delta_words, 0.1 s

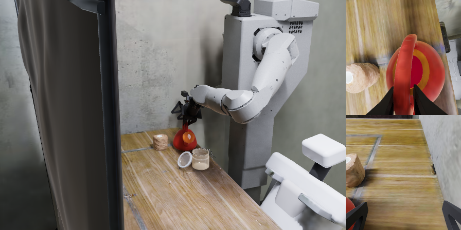R 18 759 2082, -87 38 -32, -35 0 94, 89. L 66 744 1910, -28 86 42, 96 24 15, 22. Camera 876, 0 34 94, 100 0 0

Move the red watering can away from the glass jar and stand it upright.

R right 0 tipaway 0 close 1 L left 2 up 1 away 1 tipleft 1 close 22
